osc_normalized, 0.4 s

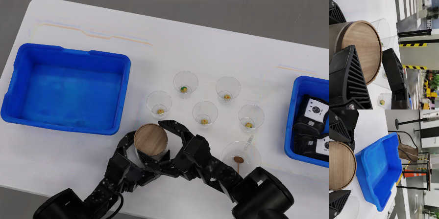R 446 135 100, 35 87 -33, 93 -38 0, 86. L 461 118 28, 86 -38 -34, -41 -91 0, 89. Camera 149 24 1138, 34 8 -94, 22 -98 0

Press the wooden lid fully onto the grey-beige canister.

[-0.003, 0.000, -0.003, 0.002, -0.004, -0.005, -0.99, -0.008, -0.012, 0.000, -0.001, -0.002, -0.009, 0.09]
